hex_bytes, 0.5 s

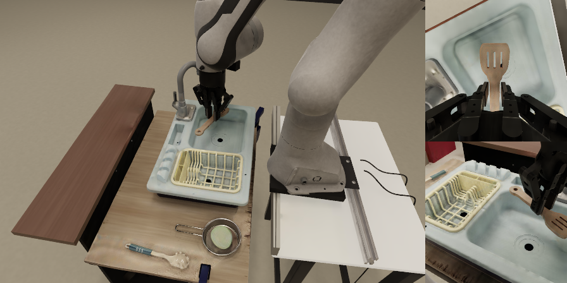R 7 558 670, 2 99 -13, 82 -9 -56, 20. Camera 688, 1 71 70, 100 -1 0

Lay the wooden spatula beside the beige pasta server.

7478357EB7C4800841FF5
